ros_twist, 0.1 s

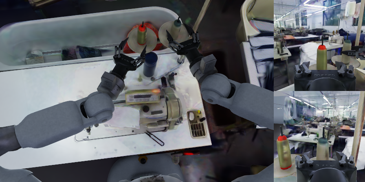R 630 -174 397, 95 26 -18, 26 -97 0, 75. L 583 -13 401, 84 -52 -18, -53 -85 0, 76. Camera 179 35 1170, 27 -3 -96, -12 -99 0

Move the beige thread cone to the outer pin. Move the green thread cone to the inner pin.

right_twist: {linear: {x: 0.000, y: 0.000, z: 0.000}, angular: {x: 0.00, y: 0.00, z: 0.00}}
right_gripper: {position: 0.075}
left_twist: {linear: {x: 0.040, y: -0.023, z: -0.011}, angular: {x: 0.00, y: 0.00, z: 0.00}}
left_gripper: {position: 0.075}
